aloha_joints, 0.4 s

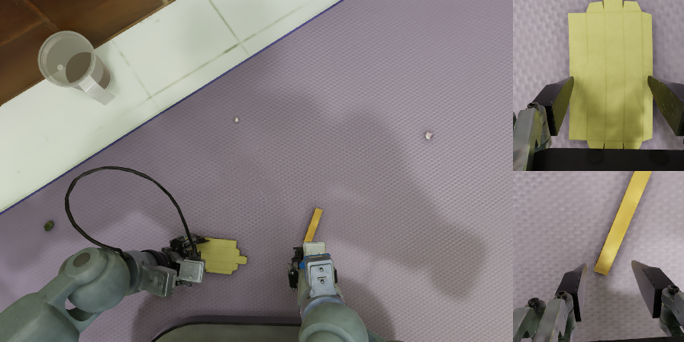R joints -72 58 -27 110 75 -29 66, 179 -84 55, 21 2 -98, 9 -100 0, 44. L joints 73 -41 13 -98 20 11 43, 176 146 27, -2 -42 -91, -99 12 -3, 67. Camera 321 -1 860, 6 3 -100, 0 -100 -3
[1.270, -0.717, 0.231, -1.711, 0.357, 0.199, 0.757, 0.66, -1.261, 1.005, -0.477, 1.915, 1.303, -0.511, 1.160, 0.43]

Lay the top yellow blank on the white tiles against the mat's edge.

[1.266, -0.728, 0.236, -1.691, 0.364, 0.188, 0.753, 0.65, -1.261, 1.005, -0.477, 1.915, 1.303, -0.511, 1.160, 0.43]
